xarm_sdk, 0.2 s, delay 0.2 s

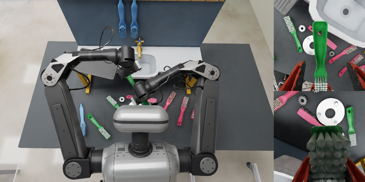R 319 -18 324, 23 -3 -97, -45 88 -14, 34. L 413 41 421, 24 -5 -97, 45 -88 15, 54. Camera -17 24 1172, 41 -2 -91, -2 -100 1
right.set_servo_cartesian([319.5, -18.0, 324.4, -172.0, 10.7, -151.4])
right.set_gripper_position(299)
left.set_servo_cartesian([412.8, 40.8, 420.8, 170.9, -10.9, 28.6])
left.set_gripper_position(474)

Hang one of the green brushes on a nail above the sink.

right.set_servo_cartesian([319.6, -18.1, 324.5, -172.0, 10.7, -151.4])
right.set_gripper_position(0)
left.set_servo_cartesian([410.8, 41.1, 376.0, 171.4, -10.1, 30.4])
left.set_gripper_position(479)
